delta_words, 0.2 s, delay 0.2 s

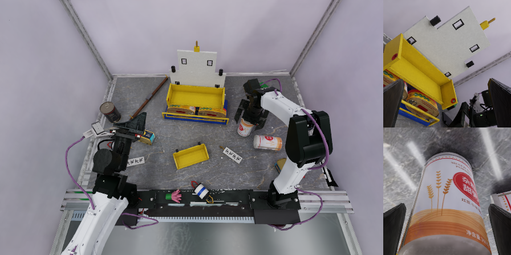R 247 785 449, 9 97 21, 90 1 -43, 84. L -217 570 362, 12 -21 97, 52 -82 -24, 84. Camera 857, -3 87 49, 100 3 0

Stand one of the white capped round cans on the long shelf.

R left 1 down 12 away 3 tipnear 1 ccw 1 open 1 L right 0 tipaway 0 close 1
